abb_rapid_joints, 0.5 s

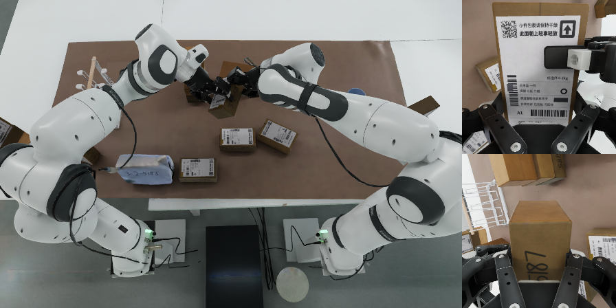R joints 36 -10 0 -128 48 148 19, 456 12 262, 18 68 -71, -20 -68 -70, 55. L joints -34 -10 2 -122 -44 115 8, 406 42 255, -21 -62 -76, -22 -72 65, 88. Camera -140 10 1135, 37 1 -93, -1 -100 -1
T_ROB_R: MoveAbsJ [36.1,-9.8,-0.2,-128.3,47.6,148.4,18.9], vmax, fine, tool0;
T_ROB_R: g_MoveTo 55.1;
T_ROB_L: MoveAbsJ [-34.1,-10.2,2.1,-122.3,-44.4,115.1,7.9], vmax, fine, tool0;
T_ROB_L: g_MoveTo 88.0;

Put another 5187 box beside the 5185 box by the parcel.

T_ROB_R: MoveAbsJ [35.9,-10.1,0.0,-128.7,47.5,148.4,19.0], vmax, fine, tool0;
T_ROB_R: g_MoveTo 14.5;
T_ROB_L: MoveAbsJ [-34.3,-11.4,2.0,-124.5,-47.4,117.2,9.4], vmax, fine, tool0;
T_ROB_L: g_MoveTo 88.4;
